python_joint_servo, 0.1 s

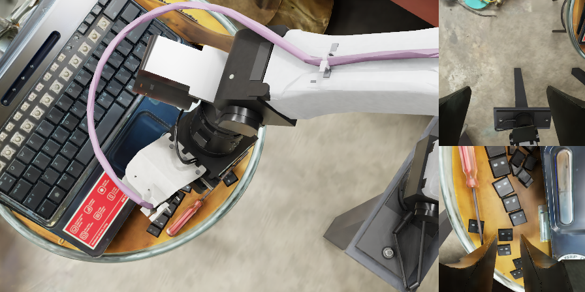R joints 19 89 48 -37 -19 -61, 251 -116 26, 9 37 -92, 99 -15 3, 26. L joints 12 86 110 -86 5 10, 279 279 305, 47 0 -88, 0 -100 0, 87. Camera 150 4 757, 13 -18 -98, -81 -58 0
right.servo_j([0.331, 1.552, 0.838, -0.642, -0.330, -1.057])
right.gripper.move(0.026)
left.servo_j([0.205, 1.496, 1.920, -1.507, 0.095, 0.181])
left.gripper.move(0.087)

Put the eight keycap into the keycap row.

right.servo_j([0.327, 1.571, 0.844, -0.644, -0.335, -1.061])
